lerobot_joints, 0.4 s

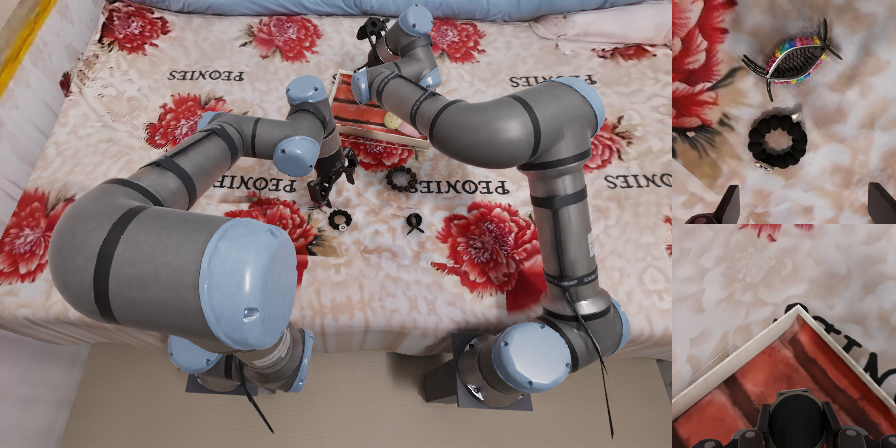R joints -64 -139 -67 -36 102 -12, 832 12 83, 33 39 -86, 66 -75 -8, 38. L joints -97 -91 -121 -65 76 -58, 386 59 110, -14 -23 -96, 79 -61 3, 86. Camera -124 43 932, 46 2 -89, 5 -100 0
{"right_j1.pos": -64.2, "right_j2.pos": -139.0, "right_j3.pos": -67.0, "right_j4.pos": -35.6, "right_j5.pos": 101.9, "right_j6.pos": -11.8, "right_grip.pos": 43, "left_j1.pos": -96.7, "left_j2.pos": -91.1, "left_j3.pos": -120.7, "left_j4.pos": -64.7, "left_j5.pos": 75.8, "left_j6.pos": -58.2, "left_grip.pos": 99}

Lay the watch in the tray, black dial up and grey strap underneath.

{"right_j1.pos": -61.6, "right_j2.pos": -143.2, "right_j3.pos": -68.8, "right_j4.pos": -22.9, "right_j5.pos": 94.5, "right_j6.pos": -15.6, "right_grip.pos": 21, "left_j1.pos": -96.9, "left_j2.pos": -91.7, "left_j3.pos": -119.5, "left_j4.pos": -68.4, "left_j5.pos": 78.4, "left_j6.pos": -55.9, "left_grip.pos": 98}
